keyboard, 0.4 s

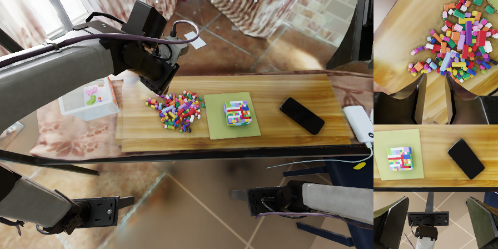R 348 240 238, -2 87 49, 100 0 4, 87. L -68 435 304, 34 86 38, 73 1 -68, 27. Camera 557, 2 93 37, 100 -3 0

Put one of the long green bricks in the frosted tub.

L> d54 f15 w4 e11
